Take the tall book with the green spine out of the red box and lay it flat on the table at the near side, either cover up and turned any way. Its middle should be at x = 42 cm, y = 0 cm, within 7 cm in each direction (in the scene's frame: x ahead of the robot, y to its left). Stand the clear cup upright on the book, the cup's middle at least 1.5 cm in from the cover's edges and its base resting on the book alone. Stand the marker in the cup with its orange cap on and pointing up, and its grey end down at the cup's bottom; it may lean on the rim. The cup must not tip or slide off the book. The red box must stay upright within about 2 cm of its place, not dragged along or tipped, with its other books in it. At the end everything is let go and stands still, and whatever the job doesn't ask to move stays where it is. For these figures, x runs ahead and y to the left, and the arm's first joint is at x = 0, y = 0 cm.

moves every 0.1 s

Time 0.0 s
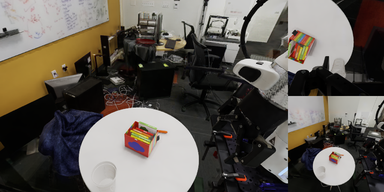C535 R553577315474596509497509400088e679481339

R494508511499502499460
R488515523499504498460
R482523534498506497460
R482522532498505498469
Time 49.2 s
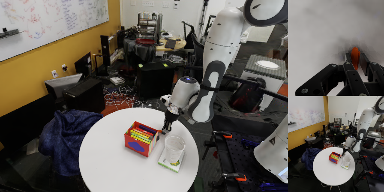C535 R538663403479598502486498401018e594504385

R498504500500501500478
R499502500500500500488
R500502499500500500488
R500502499500500500488
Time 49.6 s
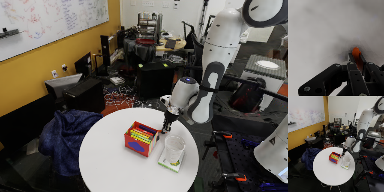C535 R537663404478598502485499401013e593504385

R501502499
R501502499
R501502499
R501502499
R501496499
R501491499
R501466499
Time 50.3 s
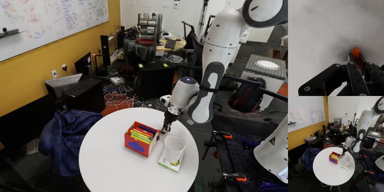C535 R537663404478598502485499401012e594503385

R501442499
R502443499
R509452498
R515468497500499497490
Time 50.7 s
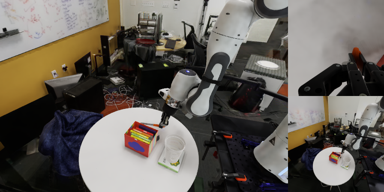C535 R533653405476597503484499401012e599498383

R517481493499499497490
R516487492499498497490
R514489493499498497490
R511488496
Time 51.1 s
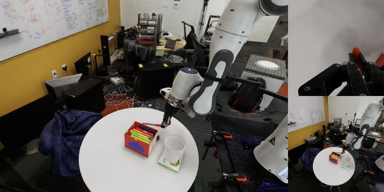C535 R536651403478598501485498401012e601495383

R507488499
R503491501
R501495501
hold
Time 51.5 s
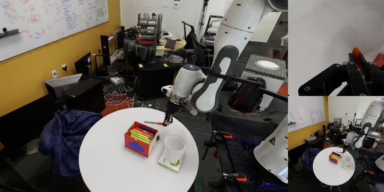C535 R538648403479598502485499401012e604492381

R498502500
R498504500
R498503500
R498503501
R498503501
R498503501
R498503501
R498503501
R498503501
R497502501
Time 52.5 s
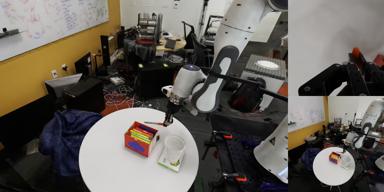C535 R538648403479598502486499401012e604492381

R497502502
R497501502
R497500502
R498500501
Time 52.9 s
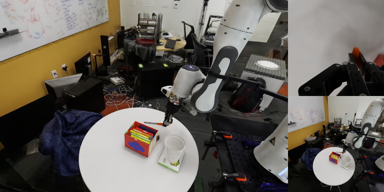C535 R538649403479598502486499401012e604493382

hold
hold
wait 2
R507484492500499493490
R514467484499498485490
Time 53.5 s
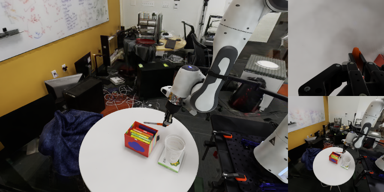C535 R538649403482598501487498401012e604492380

R519451477499497478490
R520436474500497475490
R521430473501497474490
R523432471501497474490
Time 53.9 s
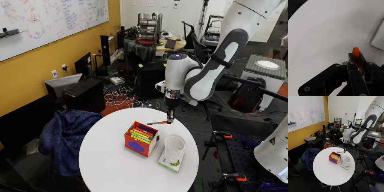C535 R542635396506600499492500400012e610484371

R522438470500498474490
R521443469500499474490
R519449469500499474490
R516453469500499474490
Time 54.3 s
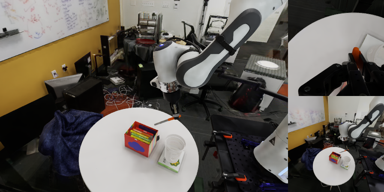C535 R548619388531595500498501400012e614480363

R514458468500500473490
R512462467500500473490
R510468466500500473490
R508474465500500473490
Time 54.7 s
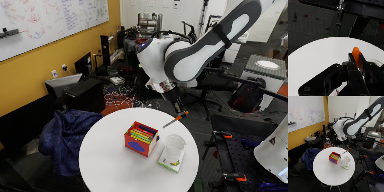C535 R552608378554584501503500400012e610482361

R506480465501500472490
R505485465501499472490
R501503468502499474490
R497521472502499477490
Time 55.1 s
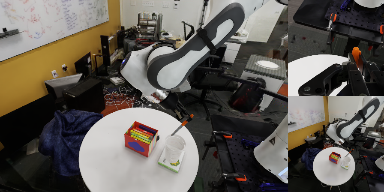C535 R554605368573568502507496400012e599488362

R496524481503500483490
R494532491504501488490
R493535498504502492490
R492535502505502495490
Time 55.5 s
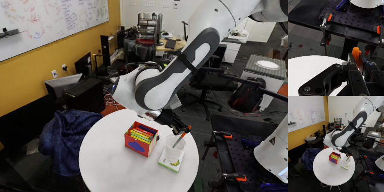C535 R553616364580560502507494400012e588498365

R493526503505502497490
R492525503505502498490
R492522502505501500490
R492521502505501500490
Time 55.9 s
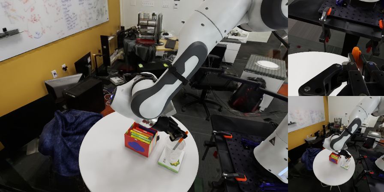C535 R552624364581558502507493400012e583505367

R493518502506501500490
R494515502506501500490
R495513503506501500490
R495511503505501500490
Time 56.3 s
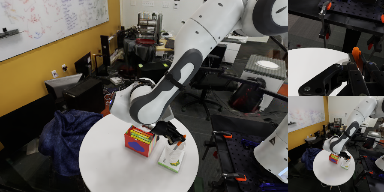C535 R551629364582558502507494400012e580508367

R496510503505501501490
R496509503505501501490
R496509503506501501490
R496506503506501500490
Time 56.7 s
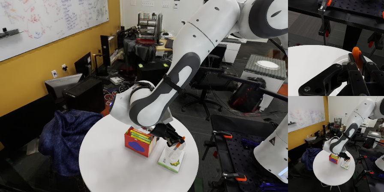C535 R550632364581558501506494400012e579510368

R497503503506501500490
R497501502505501500490
R498500503505501500490
R498499503505501500490
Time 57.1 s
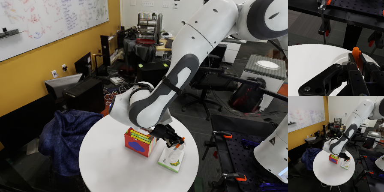C535 R550633364581558502506494400012e579511368

R498499503505501500490
R499499502505500500490
R499499501503500500490
hold
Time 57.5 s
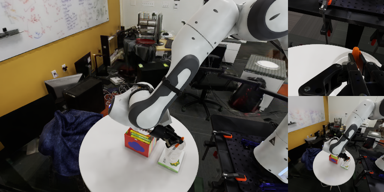C535 R549633364581558504506498400012e578511367

hold
hold
R501499501
hold
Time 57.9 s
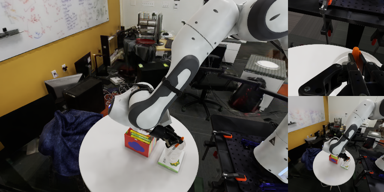C535 R549633364581558504506499400012e578511366

hold
hold
R501498500500500500519
R500498500500500500519
R486484499500500500519
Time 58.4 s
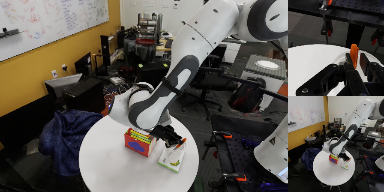C535 R549632364581558504506499400026e578511366

R472471498500500500510
R459458497
R452453494
R464466492
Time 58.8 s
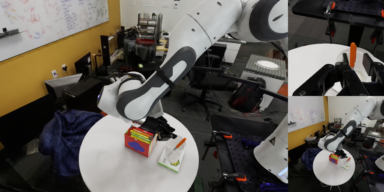C535 R539621365581559506506502400032e578511365

R478482491497500499500
R491497492496500498500
R498504493495500497500
R500505494495500497500
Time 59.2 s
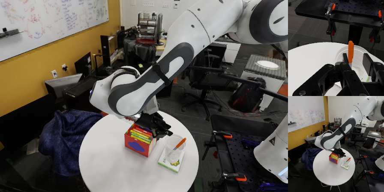C535 R535618365581559506506502400032e577512363

R500503495495500498500
R499501495496500499500
R499499497
R499498498
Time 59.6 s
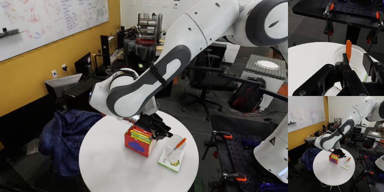C535 R535619364581558504506499400032e576513364

R500498499
hold
hold
hold
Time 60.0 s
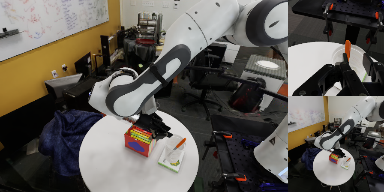C535 R535619363581558504506498400032e576513364

hold
hold
hold
hold
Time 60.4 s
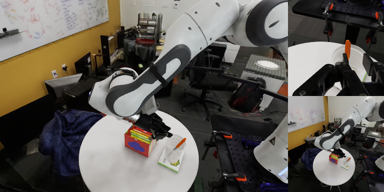C535 R535619363581558504506498400032e576513364

hold
hold
hold
hold
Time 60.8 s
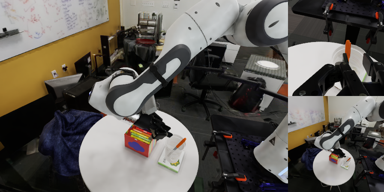C535 R535619363581558504506498400032e576513364

hold
hold
hold
hold
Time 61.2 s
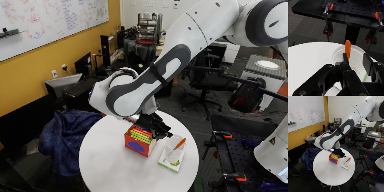C535 R535619363581558504506498400032e576513364

done
